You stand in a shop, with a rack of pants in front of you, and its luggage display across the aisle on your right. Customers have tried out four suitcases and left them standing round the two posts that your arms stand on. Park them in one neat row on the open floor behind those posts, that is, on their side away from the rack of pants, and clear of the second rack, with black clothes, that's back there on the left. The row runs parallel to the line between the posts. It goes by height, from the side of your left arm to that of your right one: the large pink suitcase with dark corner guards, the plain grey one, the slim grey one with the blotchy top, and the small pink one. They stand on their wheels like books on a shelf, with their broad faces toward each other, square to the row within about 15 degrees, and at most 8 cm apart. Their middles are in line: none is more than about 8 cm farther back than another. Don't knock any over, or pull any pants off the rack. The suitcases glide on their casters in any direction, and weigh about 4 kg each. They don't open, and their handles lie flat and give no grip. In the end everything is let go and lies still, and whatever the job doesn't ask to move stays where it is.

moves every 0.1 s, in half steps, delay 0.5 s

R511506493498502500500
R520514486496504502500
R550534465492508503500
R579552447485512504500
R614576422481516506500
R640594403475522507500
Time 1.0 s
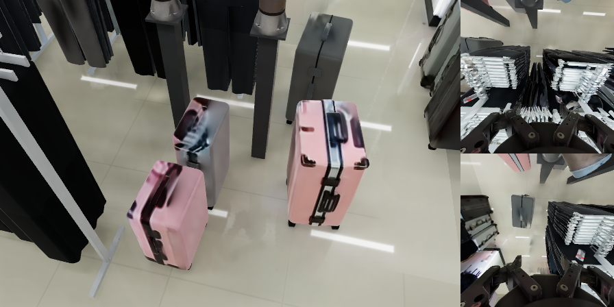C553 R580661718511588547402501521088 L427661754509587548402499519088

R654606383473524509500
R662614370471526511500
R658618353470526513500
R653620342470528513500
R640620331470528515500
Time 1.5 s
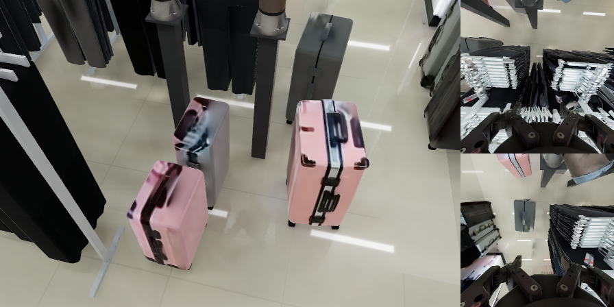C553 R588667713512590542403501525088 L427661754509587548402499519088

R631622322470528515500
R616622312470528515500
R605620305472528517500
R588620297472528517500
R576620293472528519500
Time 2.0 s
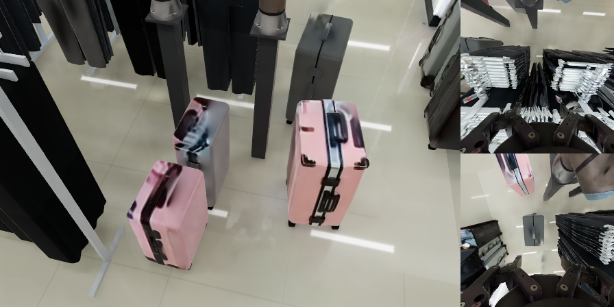C553 R612683693512596526407501538088 L427661754509587548402499519088

R559620287474528519500
R547620284474528519500
R537620281473528521500
R529620280475526521500
R525620279475526521500
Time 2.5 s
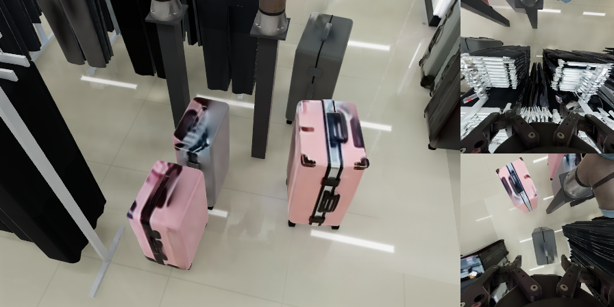C553 R630701665507599510414501551088 L427661754509587548402499519088

R523620279475526523500
R521610297477526522500
R517602313480524520500
R513580353484518516500
R511562387488514513500
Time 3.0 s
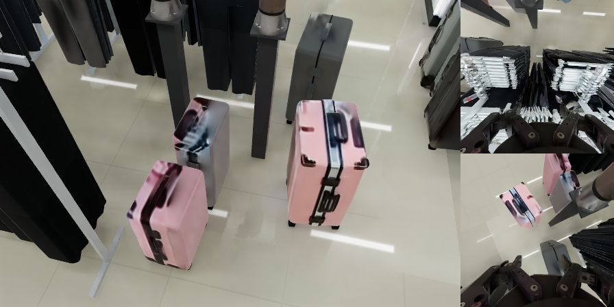C553 R638719633497600496422500563088 L427661754509587548402499519088

R508540426493510507500
R505524456496506504500
R503512476
R501506488
R501502494
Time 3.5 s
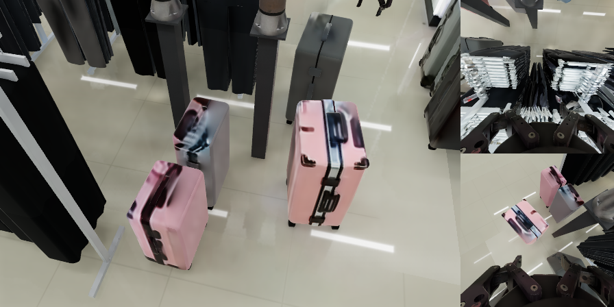C553 R641735604485598486431500572088 L427661754509587548402499519088

R500502496
hold
hold
hold
hold
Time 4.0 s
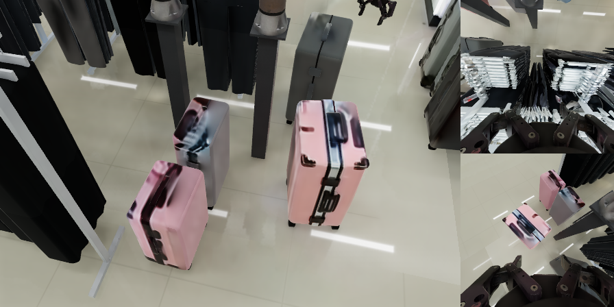C553 R642739597482597484433500574088 L427661754509587548402499519088

hold
R491504495500504500500
R483508490500510500500
R457522475500526500500
R434532460498540498500
R406546441498558498500
R382556426496574496500
R365566416496584496500
R355570411496590496500
R349574408494592497500
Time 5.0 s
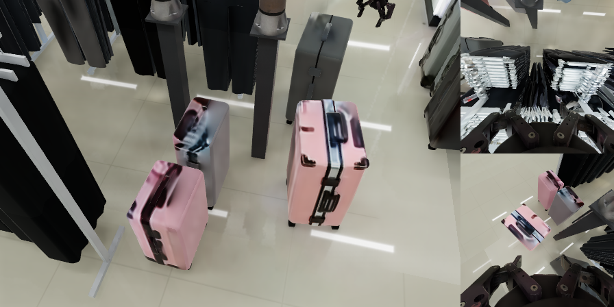C553 R640740595481597484437500577088 L427661754509587548402499519088

R347574408494594497500
R347574408494594497500
R345574408494594497500
R345576408494596499500
R345578408494596499500
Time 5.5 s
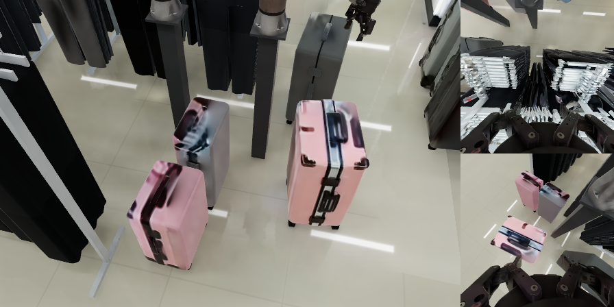C553 R622749583478597491470502595088 L427661754509587548402499519088

R343578412494596499500
R343578414494596501500
R338576421496594502500
R335576429496594502500
R330576440496594502500
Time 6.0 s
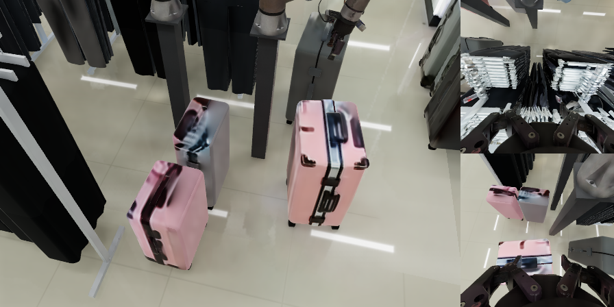C553 R599760569477597499518505598088 L427661754509587548402499519088

R327578450496596502500
R323578462496596504500
R322578474496596504500
R320578487496596504500
R321578498495594506500
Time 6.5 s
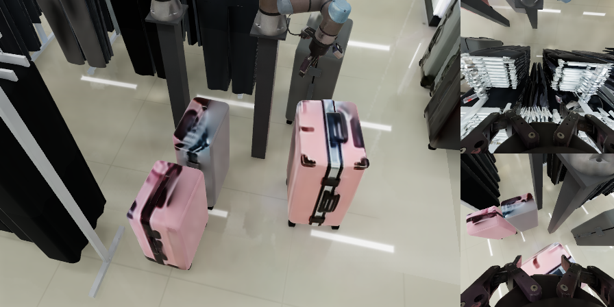C553 R575772556478597508563508577088 L427661754509587548402499519088

R322576512497594506500
R322576522497594506500
R323576536497594506500
R324578544499596506500
R325578550499596506500
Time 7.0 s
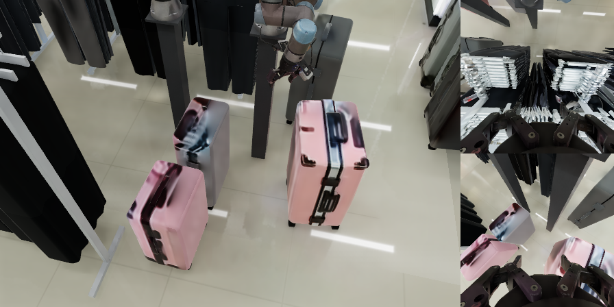C553 R548784550482597516592511537088 L427661754509587548402499519088

R327578555499596506500
R326578557499596506500
R328578559499594506500
R328578559501594506500
R328578559502594504500
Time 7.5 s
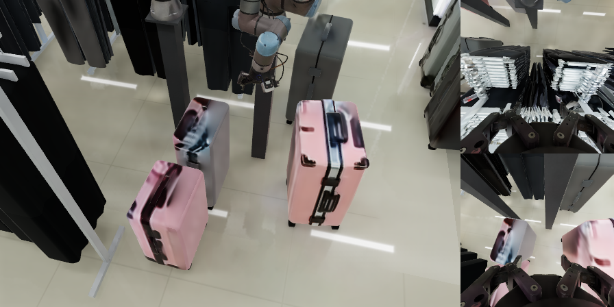C553 R522795553489597522598514489088 L427661754509587548402499519088

R328578559502596504500
R328578559504596504500
R328578559504596504500
R328578559504596504500
R328578559504594504500
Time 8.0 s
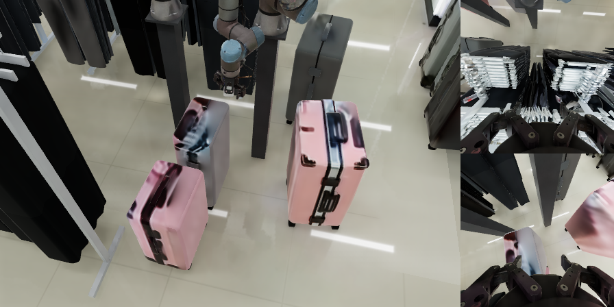C553 R496807561498597525581517443087 L427661754509587548402499519088

R328578559504594502500
R328578559504594502500
R328578559506594501500
R341572554506588501500
R353566550506582501500
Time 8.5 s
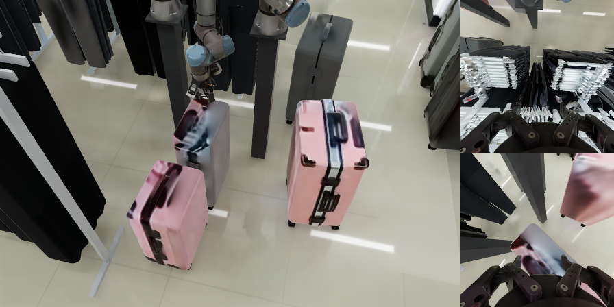C553 R470819570508596525543519412087 L427661754509587548402499519088

R385552539504564500500
R412540530502550500500
R443526520502532500500
R466514512500518500500
R481508506500510500500
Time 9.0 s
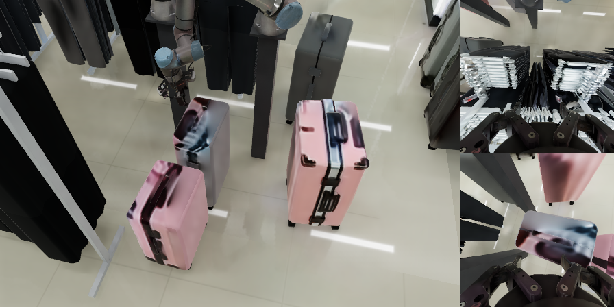C553 R444830578519596521497522403087 L427661754509587548402499519088

R492504501
R496502500
hold
hold
hold
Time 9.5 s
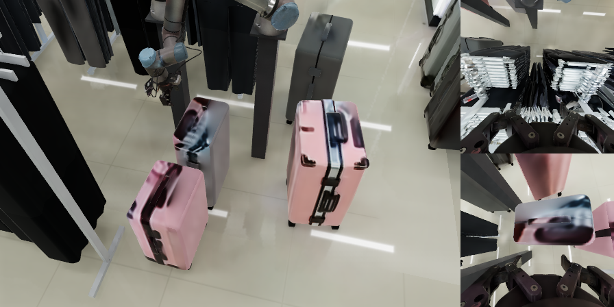C553 R432836583523596518474523406087 L427661754509587548402499519088

hold
hold
R500514502
R498528504502498500500
R493568507502496502500
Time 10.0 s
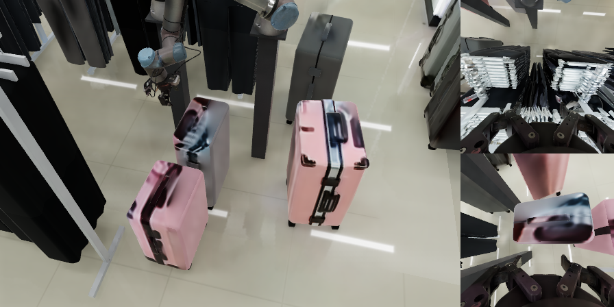C553 R431836583523596517472523407087 L427661754509587548402499519088

R489604511504496502500
R489634511504496502500
R491654511504496502500
R495654507
R502648504
R514626500
R527608495
R539578490
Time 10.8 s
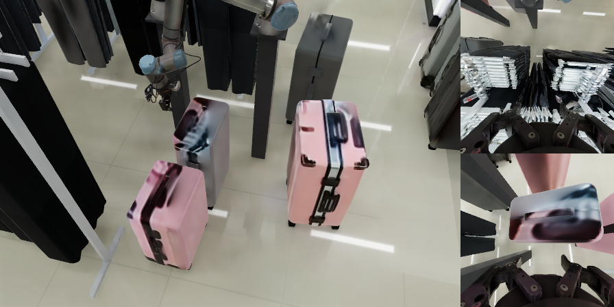C553 R430848584523596518473524407087 L427661754509587548402499519088

R548554487
R552532488500502500500
R553518490500504500500
R561508499500512500500
R568504504500518500500
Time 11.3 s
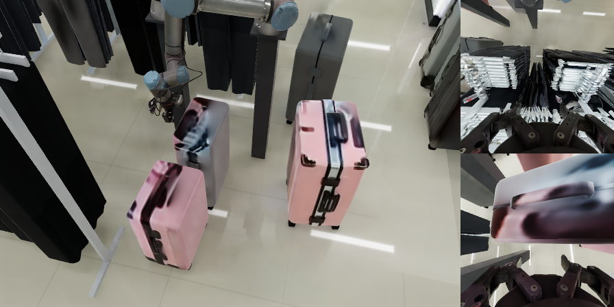C553 R431868584522596519474525407087 L427661754509587548402499519088

R585502510500526500500
R599500511500532500500
R616500509498540500500
R630500505498546500500
R641500496498550500500
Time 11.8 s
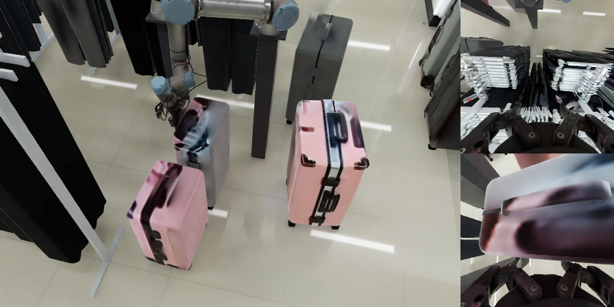C553 R438873583522596519472525407088 L427661754509587548402499519088

R648500489498552500500
R651498479498552500500
R650498471498552500500
R650498459498552500500
R649498449498552500500
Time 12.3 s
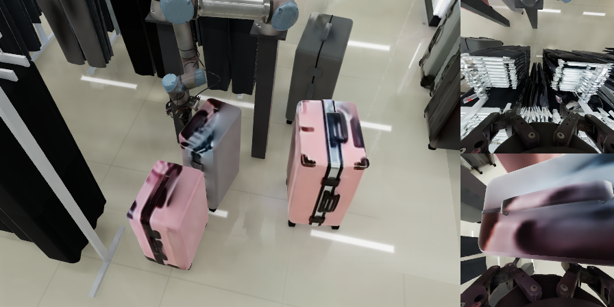C553 R453874584525596514456524414088 L427661754509587548402499519088

R644498436498552500500
R641498428498550500500
R636498417498550500500
R633498409498550500500
R626498398498550500500
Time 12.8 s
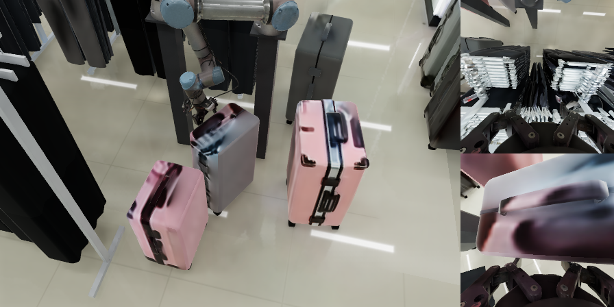C553 R475874581528596506434523429088 L427661754509587548402499519088

R621498391498550500500
R614498382498548500500
R609498376498548500500
R600498367498546500500
R593498360498546500500
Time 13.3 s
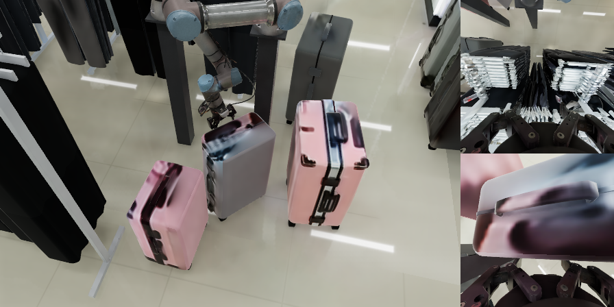C553 R496874569528596497417523449088 L427661754509587548402499519088

R583498353498546502500
R576498346498546502500
R567498341498544502500
R559496334498544502500
R550496331498542502500
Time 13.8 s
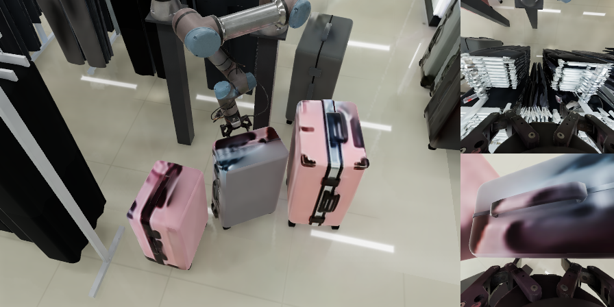C553 R513874552526596490407522471088 L427661754509587548402499519088

R543496332498540502500
R537496339498538502500
R530496346498536502500
R522496360498532502500
R517494371498528502500
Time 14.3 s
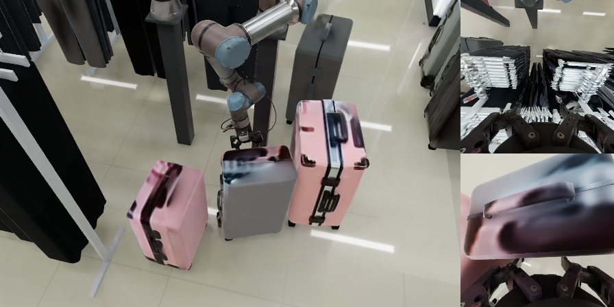C553 R524874529522596484403522494088 L427661754509587548402499519088

R513494387498524502500
R510494398500520502500
R506494416500516502500
R504496428500514502500
R502496446500510502500
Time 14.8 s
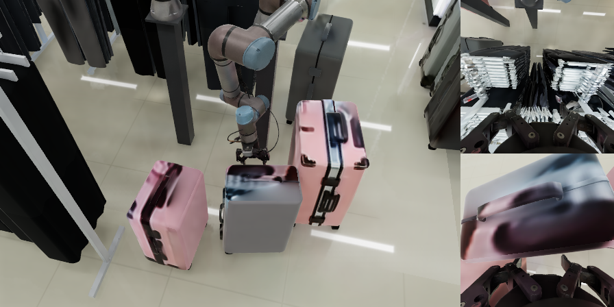C553 R529874506518596479403521513088 L427661754509587548402499519088

R503496458498508502500
R501496472
R500494482
R499496490
R499496494
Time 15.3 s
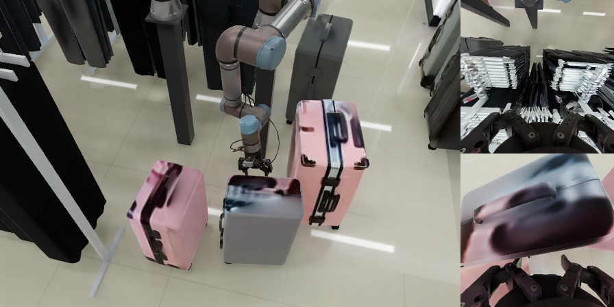C553 R530874492515596477405520523088 L427661754509587548402499519088

R498496496
R498496496
R498496496
R500498496
R500498496
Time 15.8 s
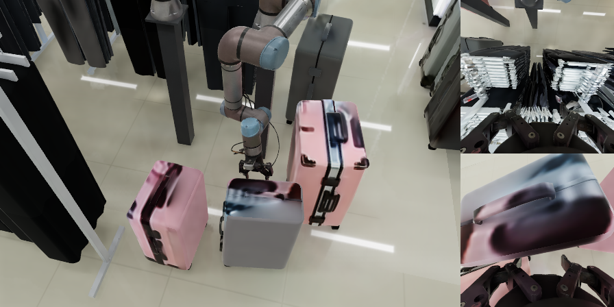C553 R531874488514596476406520526088 L427661754509587548402499519088

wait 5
R501488506
R503474512
R507438525502498500500
R512406536502496500500
R516364534502488500500
R521330531500482500500
R535310526500466502500
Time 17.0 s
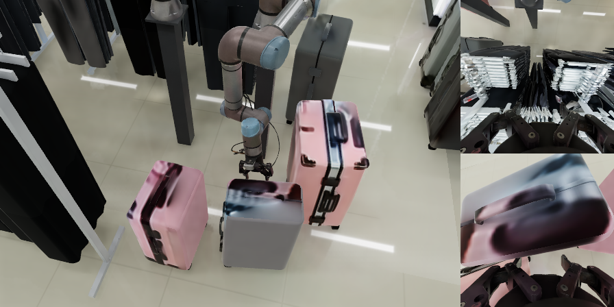C553 R531873488514596476405520526088 L427661754509587548402499519088

R547298526500454502500
R565308528500434504500
R579322531500420504500
R593354535499406506500
R601380536499394506500
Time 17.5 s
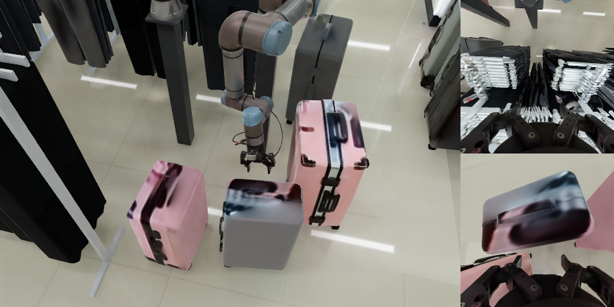C553 R532858491514596477404520522088 L427661754509587548402499519088

R608412539497386506500
R612436539497382506500
R616460539495378506500
R618476542495376506500
R618488542493374505500
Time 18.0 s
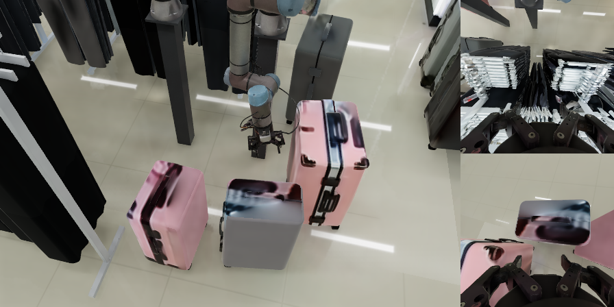C553 R542830495519596482402517488088 L427661754509587548402499519088

R616494539493374505500
R616498539492374503500
R616498538492374501500
R616500538492374501500
R616500538492374499500
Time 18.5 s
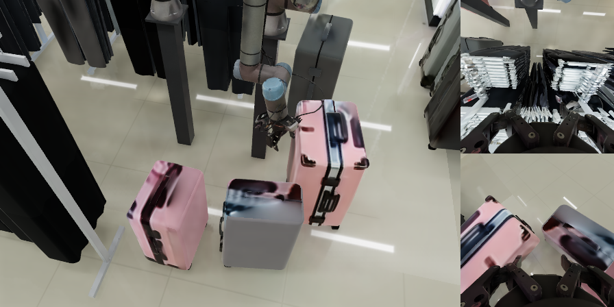C553 R559820500523597494427513433088 L427661754509587548402499519088

R616500538492374499500
R614500539492374497500
R614500539493374495500
R614500539494374495500
R614500537494374495500
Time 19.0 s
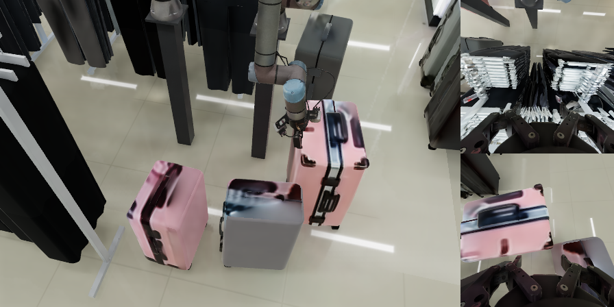C553 R576820505522597505484509402088 L427661754509587548402499519088

R614500537495374493500
R616500538495374493500
R616500539497374492500
R614500539499374492500
R614500541501374492500
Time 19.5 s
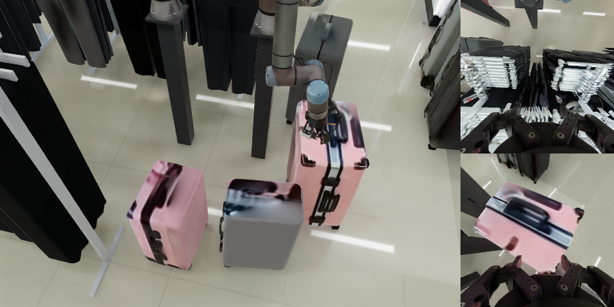C553 R594820511517598514548504412088 L427661754509587548402499519088

R614500541501374492500
R614498541501372492500
R614498539503372492500
R614496539505372493500
R612496539505374493500
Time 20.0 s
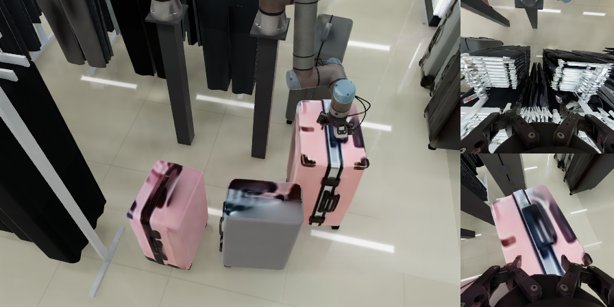C553 R611819516509598520592500460088 L427661754509587548402499519088

R612494539507374495500
R612492539507374495500
R612492539509374495500
R612490539508374497500
R612490539508374497500
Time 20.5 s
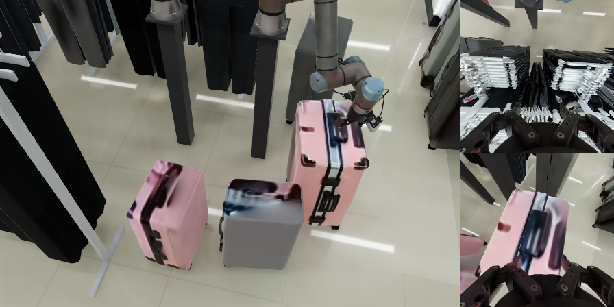C553 R629818521498597523597496525088 L427661754509587548402499519088

R603492536508384499500
R595492533508394499500
R573496527508416501500
R556498521506436501500
R535500514504458500500
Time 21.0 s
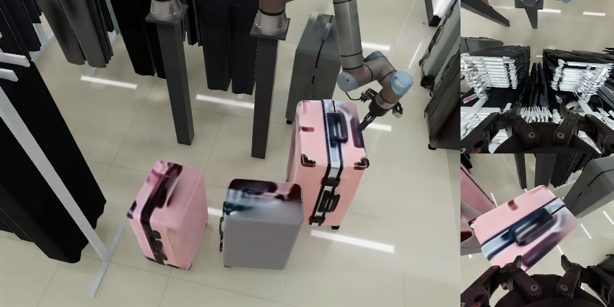C553 R646816526487597521561492579088 L427661754509587548402499519088

R519502510504476500500
R509504507502486500500
R504504504502494502500
R500506504
R498506504
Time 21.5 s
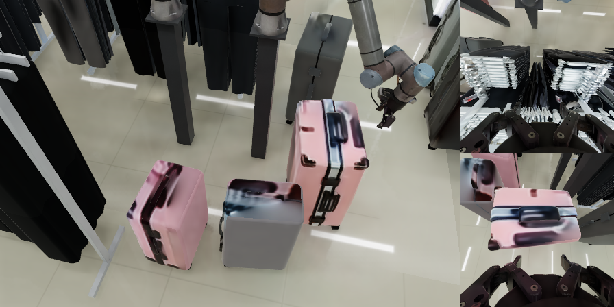C553 R659814530478597515514488598088 L427661754509587548402499519088

R498506504
R498504502
hold
hold
hold
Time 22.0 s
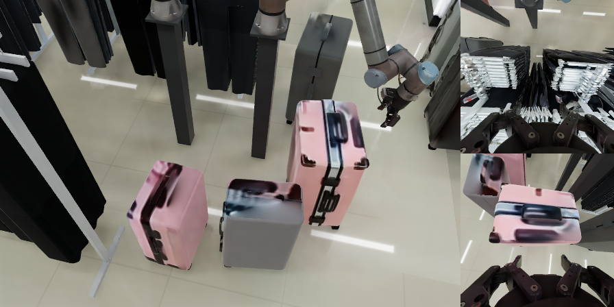C553 R662814531477596514507488599088 L427661754509587548402499519088

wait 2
R500514502
R500528504
R497572508
R495612511
R495642511
R497660510
R495658507
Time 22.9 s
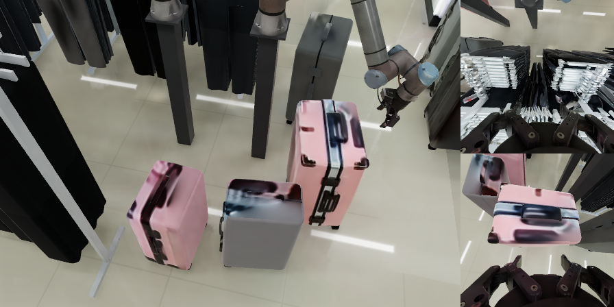C553 R661815531476596514506487599088 L427661754509587548402499519088

R495652506
R483630506
R471610505
R459580503
R449554502
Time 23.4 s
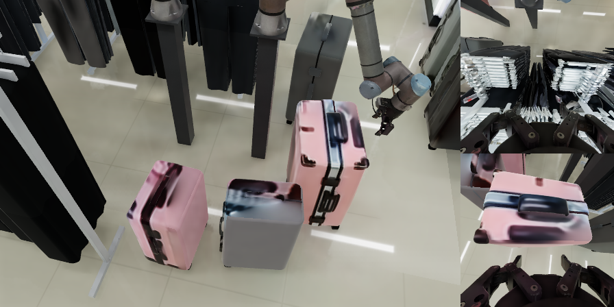C553 R660832532476596514507487599088 L427661754509587548402499519088

R441532503
R435518505500502500500
R419508503500506500500
R405504501500508500500
R379498500500512500500
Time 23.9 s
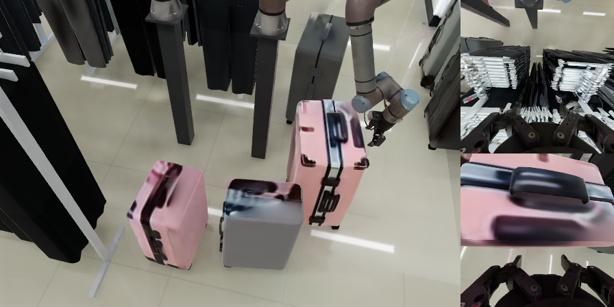C553 R658850533476596514507487599088 L427661754509587548402499519088

R361496500500514498500
R334496505500514500500
R318496511500516500500
R303496516500516500500
R296496521500514500500
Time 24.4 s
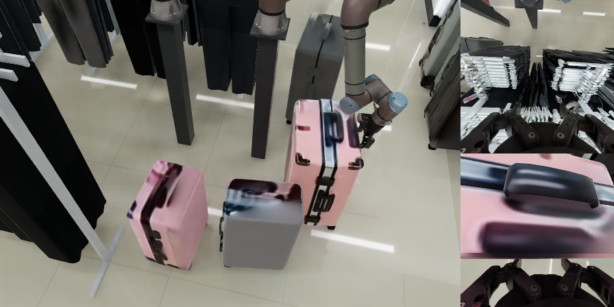C553 R647854534477596515508487599088 L427661754509587548402499519088

R292494524500514500500
R291494528500512498500
R291494532500512498500
R290494536500510500500
R290496540500508500500
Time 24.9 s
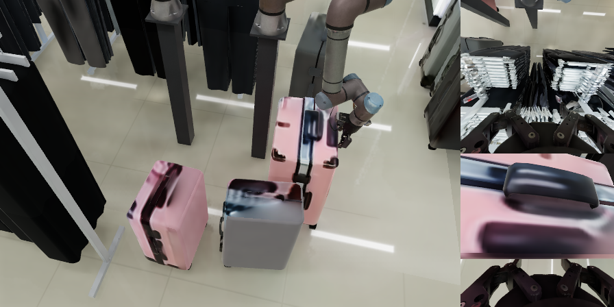C553 R622854535478596517516487598088 L427661754509587548402499519088

R290498544500506500500
R289498550
R291498551502504500500
R290498554
R292498555
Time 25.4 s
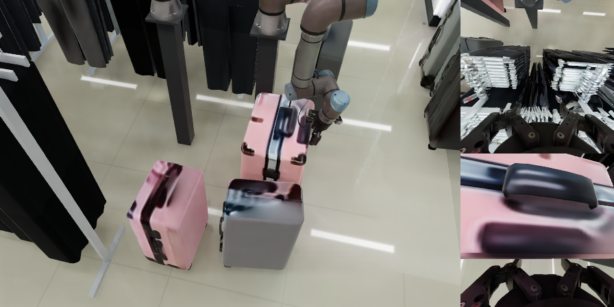C553 R590853539480596518522487597088 L427661754509587548402499519088

R292498557
R292498557
R292498559
R292498559
R292498561
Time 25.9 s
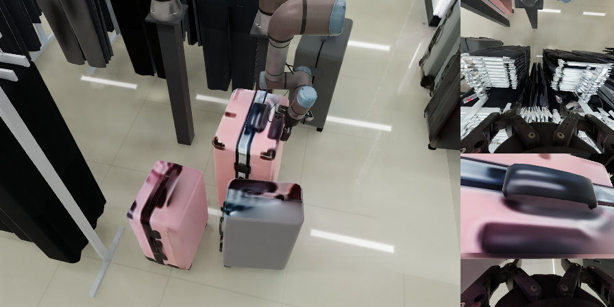C553 R559853545480596519525486596088 L427661754509587548402499519088

R292498561502498500500
R292498561502496500500
R292498561
R290500558502494500500
R288500556
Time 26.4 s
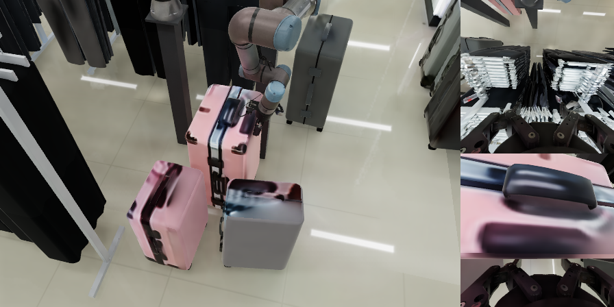C553 R527853553480596519525486596088 L427661754509587548402499519088

R288500556
R288498556500496500500
R286496554
R286496554500496500500
R287496552
